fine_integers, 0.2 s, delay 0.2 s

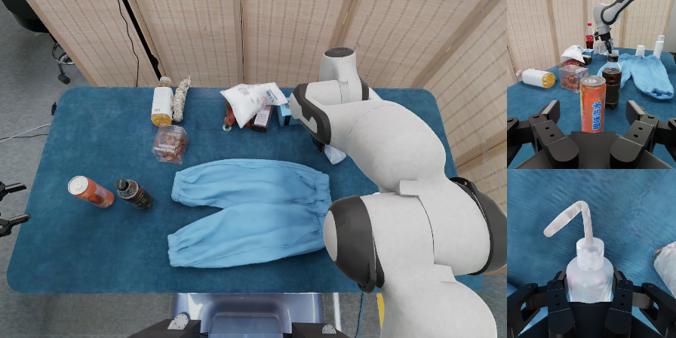R 650 -266 33, -28 -15 -95, 46 -89 1, 47. L 397 566 172, 43 -87 -24, -90 -44 0, 78. Camera 229 -20 847, 37 0 -93, 2 -100 0
65018,-26642,3313,29347,7216,-4756,4670,39686,56612,17198,17475,-10928,13710,7803

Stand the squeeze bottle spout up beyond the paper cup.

63483,-28937,12146,28523,3485,-2448,714,39692,56611,17193,17477,-10921,13705,7817
